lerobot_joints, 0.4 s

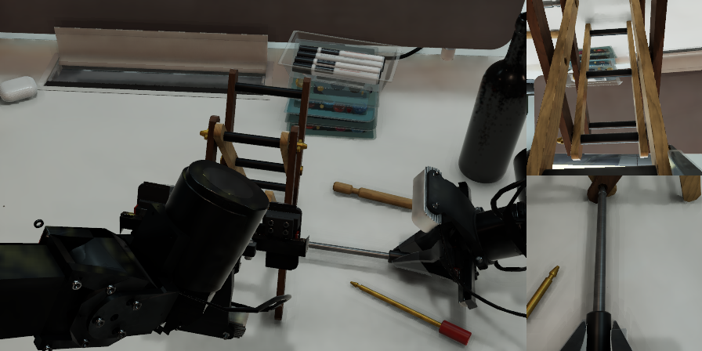R joints -4 135 99 -45 -55 -86, 473 -181 23, 11 81 -57, 99 -10 6, 16. L joints -50 99 66 -1 -38 158, 396 16 174, 88 -10 -47, 11 99 0, 80. Camera -28 -56 625, 72 7 -69, 10 -100 0
{"right_j1.pos": -4.0, "right_j2.pos": 135.2, "right_j3.pos": 99.4, "right_j4.pos": -45.1, "right_j5.pos": -55.0, "right_j6.pos": -85.8, "right_grip.pos": 18, "left_j1.pos": -50.0, "left_j2.pos": 99.0, "left_j3.pos": 66.1, "left_j4.pos": -1.3, "left_j5.pos": -37.9, "left_j6.pos": 158.3, "left_grip.pos": 91}

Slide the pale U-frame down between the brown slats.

{"right_j1.pos": -2.8, "right_j2.pos": 135.7, "right_j3.pos": 100.2, "right_j4.pos": -44.7, "right_j5.pos": -55.3, "right_j6.pos": -83.6, "right_grip.pos": 0, "left_j1.pos": -50.0, "left_j2.pos": 99.0, "left_j3.pos": 66.1, "left_j4.pos": -1.2, "left_j5.pos": -37.9, "left_j6.pos": 158.2, "left_grip.pos": 44}
